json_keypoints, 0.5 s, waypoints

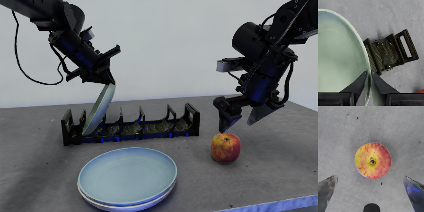R 271 -202 105, 39 14 -91, 34 -94 -1, 90. L 489 70 173, 40 -60 -70, -38 -80 46, 4. Camera -213 88 314, 93 -21 -29, -22 -98 0
{"right": {"points": [224.6, -219.3, 214.7, 252.2, -150.2, 105.7, 289.4, -253.6, 105.0]}, "left": {"points": [441.2, 141.9, 256.8, 484.2, 60.7, 178.6, 493.5, 80.2, 167.3]}}

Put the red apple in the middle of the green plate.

{"right": {"points": [224.4, -218.0, 215.4, 251.7, -149.6, 105.9, 289.2, -252.7, 105.8]}, "left": {"points": [441.9, 134.9, 280.7, 485.2, 56.0, 200.7, 492.9, 72.0, 191.6]}}
